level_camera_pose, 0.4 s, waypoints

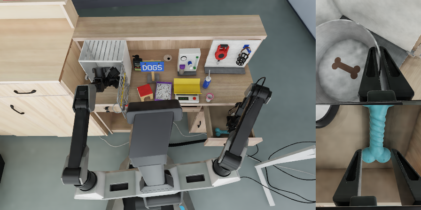R 427 1056 376, -1 100 1, -1 1 -100, 35. L -251 938 688, 61 49 62, 60 23 -77, 5. Camera 997, -1 89 46, 100 2 0
R607764344499600501499501400035 L437735422561549562560523423005

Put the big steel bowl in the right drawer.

R605763344499600502504502400026 L437733421561547564562523425000
